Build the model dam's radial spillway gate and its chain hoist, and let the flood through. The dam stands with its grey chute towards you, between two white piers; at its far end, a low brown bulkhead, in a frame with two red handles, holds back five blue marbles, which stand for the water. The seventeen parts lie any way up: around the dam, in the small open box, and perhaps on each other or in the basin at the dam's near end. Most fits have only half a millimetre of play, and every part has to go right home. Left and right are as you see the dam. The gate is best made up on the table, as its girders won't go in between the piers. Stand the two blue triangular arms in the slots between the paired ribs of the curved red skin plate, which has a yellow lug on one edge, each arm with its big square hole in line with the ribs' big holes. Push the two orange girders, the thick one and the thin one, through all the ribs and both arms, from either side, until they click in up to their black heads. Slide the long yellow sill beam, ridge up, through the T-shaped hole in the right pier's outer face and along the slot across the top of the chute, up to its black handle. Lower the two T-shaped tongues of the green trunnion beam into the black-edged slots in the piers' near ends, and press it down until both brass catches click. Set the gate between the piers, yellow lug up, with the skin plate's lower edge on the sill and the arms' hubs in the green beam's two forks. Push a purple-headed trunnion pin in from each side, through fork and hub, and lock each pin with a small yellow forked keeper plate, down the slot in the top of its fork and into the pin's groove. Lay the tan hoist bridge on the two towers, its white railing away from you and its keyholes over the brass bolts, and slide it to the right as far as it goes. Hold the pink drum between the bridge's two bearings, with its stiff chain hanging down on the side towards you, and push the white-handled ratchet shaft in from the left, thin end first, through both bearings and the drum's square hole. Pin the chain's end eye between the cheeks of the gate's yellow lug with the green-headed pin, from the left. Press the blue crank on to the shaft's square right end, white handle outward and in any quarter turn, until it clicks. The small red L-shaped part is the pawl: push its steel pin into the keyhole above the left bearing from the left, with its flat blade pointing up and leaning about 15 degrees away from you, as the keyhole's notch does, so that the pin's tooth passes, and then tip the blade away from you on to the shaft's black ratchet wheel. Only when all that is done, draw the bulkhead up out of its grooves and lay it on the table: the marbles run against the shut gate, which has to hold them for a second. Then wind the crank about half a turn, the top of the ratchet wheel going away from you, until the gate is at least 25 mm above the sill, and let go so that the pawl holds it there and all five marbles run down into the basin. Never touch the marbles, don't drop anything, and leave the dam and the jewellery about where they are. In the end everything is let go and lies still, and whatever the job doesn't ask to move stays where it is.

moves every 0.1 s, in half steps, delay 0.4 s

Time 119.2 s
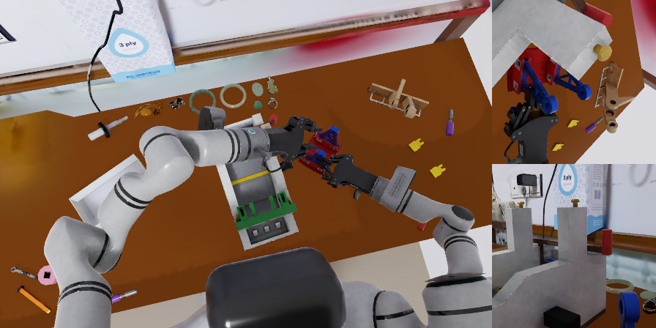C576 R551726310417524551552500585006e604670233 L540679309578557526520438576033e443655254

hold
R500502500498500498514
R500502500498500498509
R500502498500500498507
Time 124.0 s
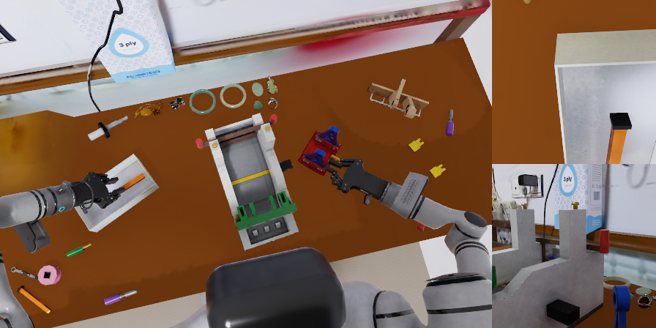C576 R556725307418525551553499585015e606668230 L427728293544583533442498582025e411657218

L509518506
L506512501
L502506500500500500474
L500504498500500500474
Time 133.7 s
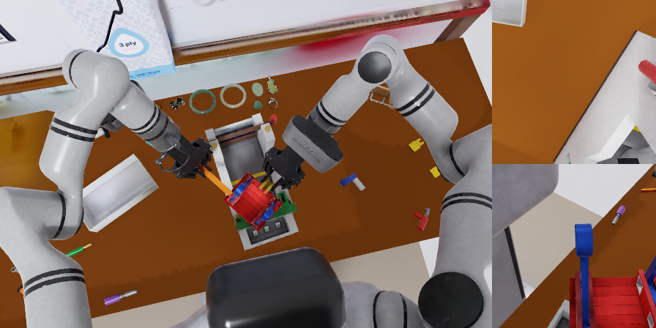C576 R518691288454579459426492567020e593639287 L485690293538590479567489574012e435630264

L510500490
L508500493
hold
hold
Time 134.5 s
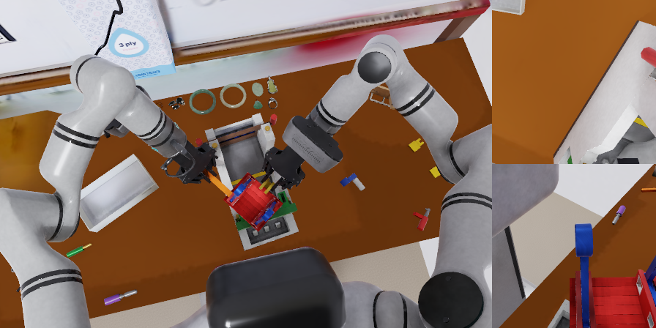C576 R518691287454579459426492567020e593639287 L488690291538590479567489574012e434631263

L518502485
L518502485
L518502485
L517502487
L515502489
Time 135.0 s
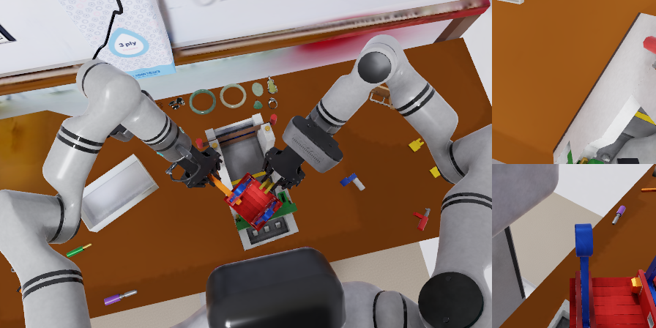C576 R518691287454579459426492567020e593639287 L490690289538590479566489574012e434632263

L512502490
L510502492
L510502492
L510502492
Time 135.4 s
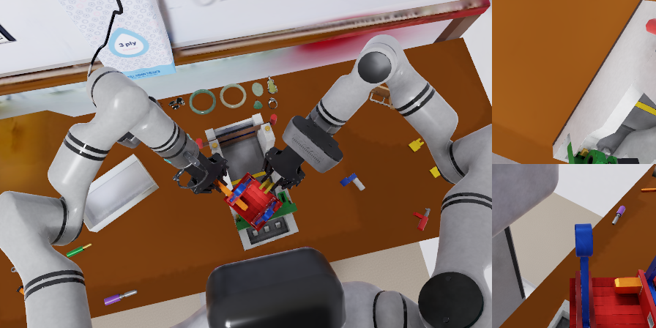C576 R518691288454579459426492567020e593639287 L493690286538590479566489574012e434634262

L508500493
L505500497500502500514
L502500498500502500509
L502500500500500500507
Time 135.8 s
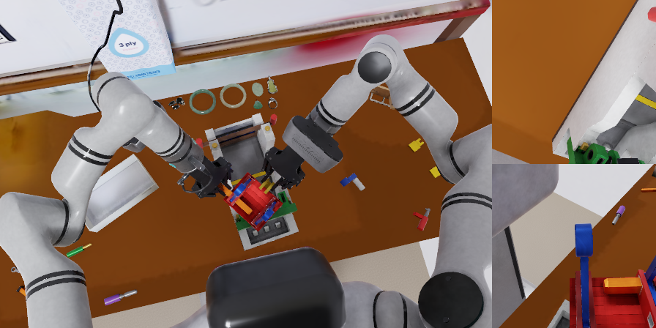C576 R518691288454579459426492567020e593639287 L495691284538590479566489574012e435635262

hold
hold
hold
hold
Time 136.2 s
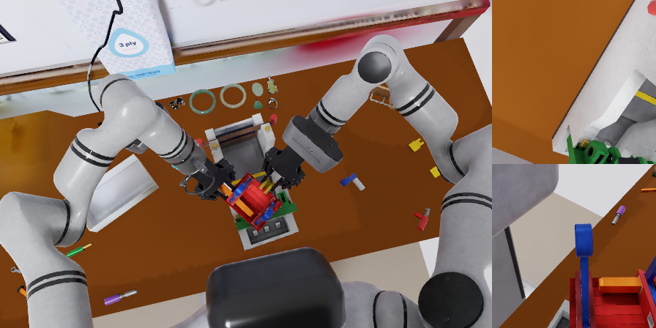C576 R518691288454579459426492567020e593639287 L496691283538590479567489574020e435635262

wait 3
L491482504
L484466509
L470470526498502500500
L459482538
L466510531500498500479
L479532522502498500479
L495532505500498500490
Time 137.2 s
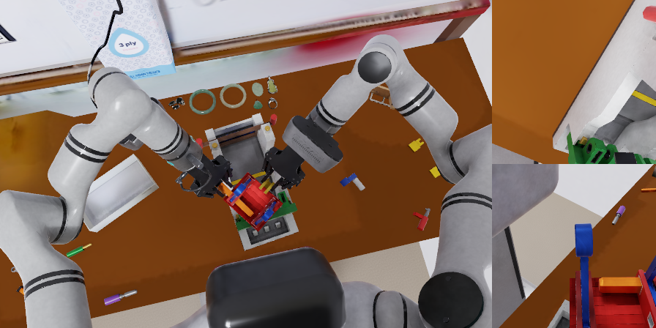C576 R518691288454579459426492567020e593639287 L494687285538590479567489573020e435633263

L508520492
L513510488
L509506488
L508502490
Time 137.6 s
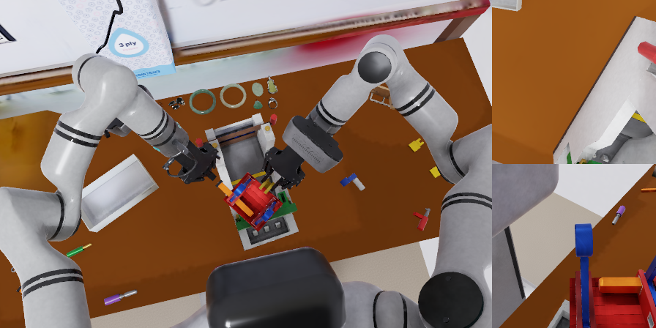C576 R518691288454579459426492567020e593639287 L489690291538590479567489573000e435631264

L508502490
L510502490
L511502488
L511502488
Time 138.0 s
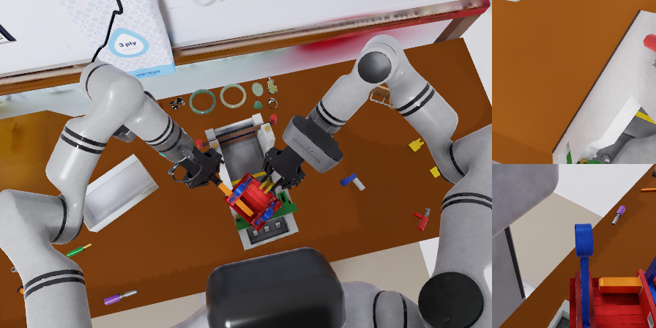C576 R518691288454579459426492567020e593639287 L491691289539590479567489574000e435633263

L511504488
L511502488
L510502490
L510502490
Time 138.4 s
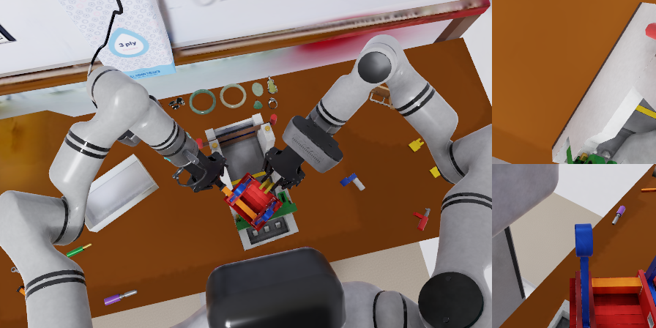C576 R518691288454579459426492567020e593639287 L493692287538590479567489574000e435634263

L511502488
L508502492
L506502493
L503502495
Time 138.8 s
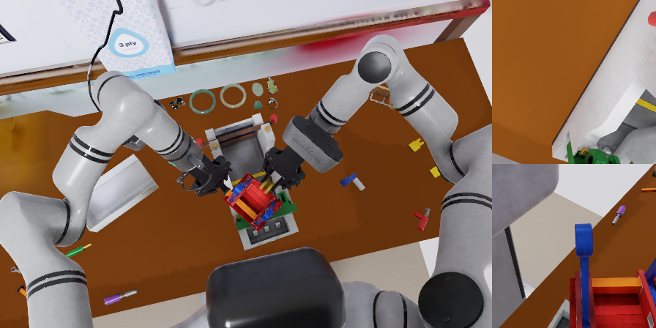C576 R518691287454579459426492567020e593639287 L495692285538590479567489574000e435635262

L503502495
L503500497
L503500497
L503500497
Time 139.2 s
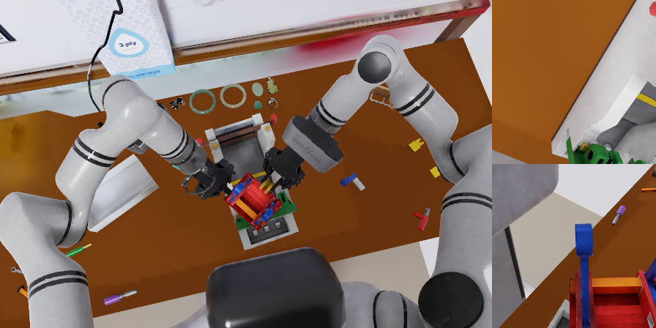C576 R518691287454579459426492567020e593639287 L496692284539590479567489574000e435636262

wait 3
L482502500500500502500
L463504502
L434516481503498507522
R503500497 L418528461504494511522
R503500497 L399538445503494513517
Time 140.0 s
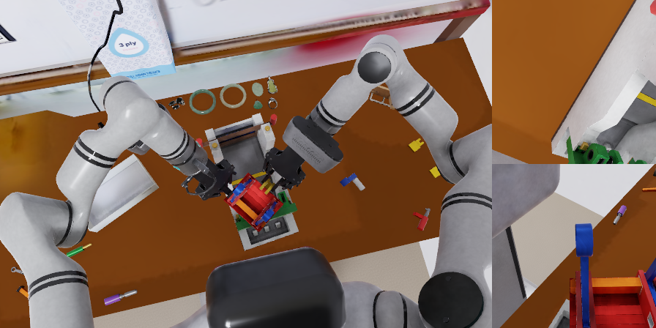C576 R518691287455579459426492566020e593639287 L496692283539590479567489574000e434637261

L389542437505494515500
L382546433505492515500
L382546431505492515500
L382544431507492516500
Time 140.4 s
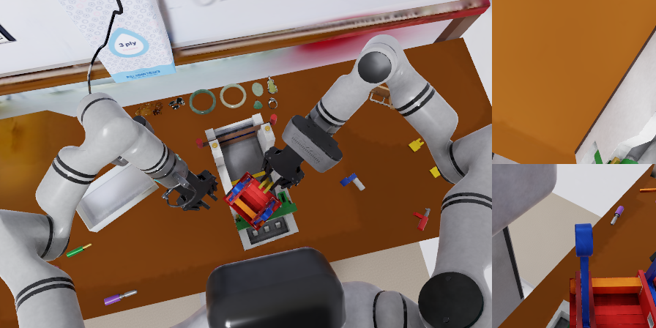C576 R517691288454579459426491567020e593639287 L485696277535592481567490574020e426640255

L384542431507492516500
L384542431505492515500
L384542431505492515500
L385542429507490516500
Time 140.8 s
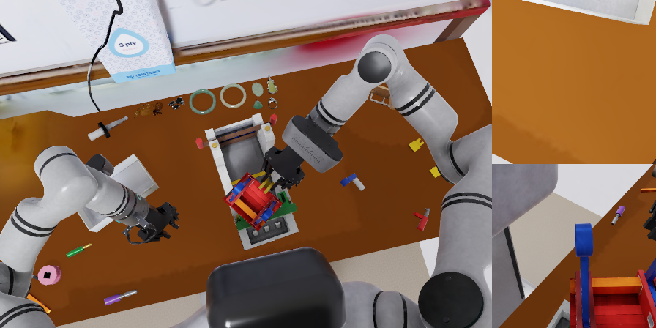C576 R517691288454579459426492567020e593639287 L463705263526595485566493575021e411645237

L385542427507490516500
L383542425505490515500
L383542425505490515500
L387540426505490515500
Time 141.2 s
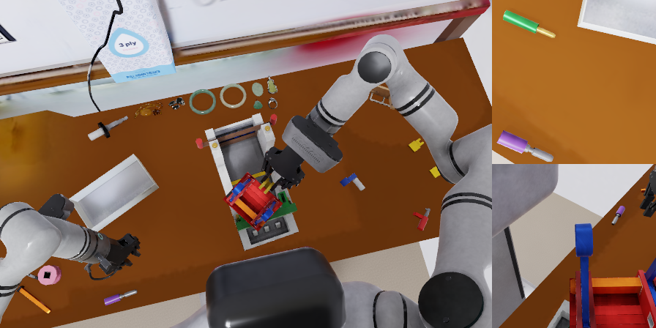C576 R517691288454579459426492567020e593639287 L441714249518598491564496577021e402645212

L391538427503492515500
L402532435503492513500
L413528442503492513500
L429524452504494511500
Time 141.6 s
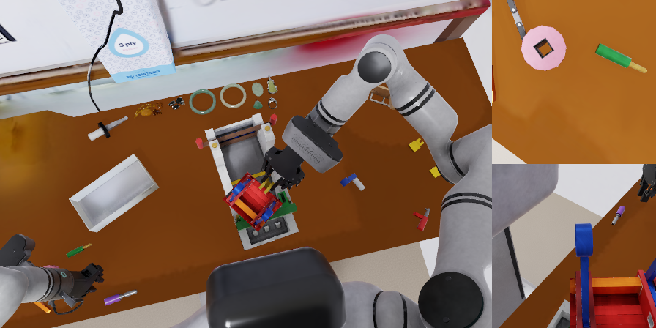C576 R517691288454579459426492567020e593639287 L419722235509600496561497579021e403641187

L439520460502496509500
L452514469501496506500
L460510477501496506500
L476504489
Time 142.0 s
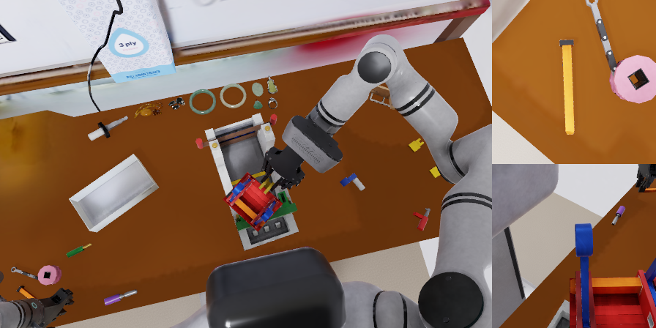C576 R517691287454579459426492567020e593639287 L401729223501600500559499581021e408637173

L487500495
L492498498
L492498498
L494498499
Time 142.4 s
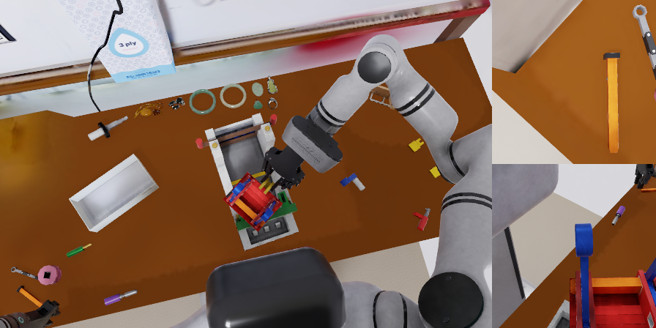C576 R517691287454579459426492567020e593639287 L394732217498600501557500582021e411636169

L496498499
hold
hold
hold
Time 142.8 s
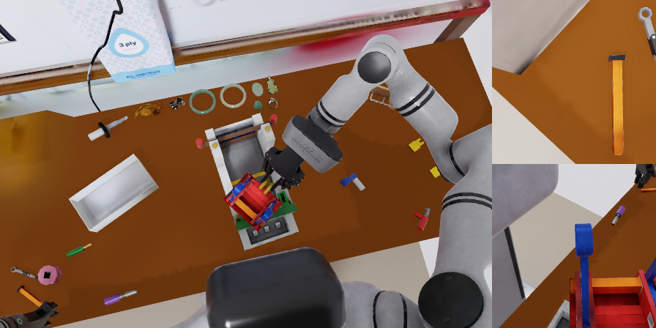C576 R517691287454579459426492567020e593639287 L393732217497600501557501582021e411636168

hold
L484502509
L469504520
L453504537502500498500
L445506547
L442506551
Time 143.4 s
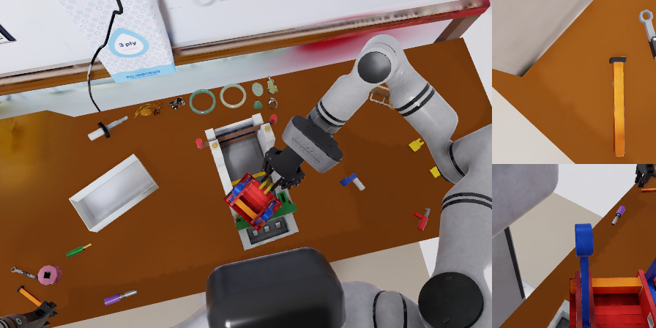C576 R517691287454579459426492567020e593639287 L392732217497600501557501582021e411636169

L446506550
L457512538
L468518534
L487524522
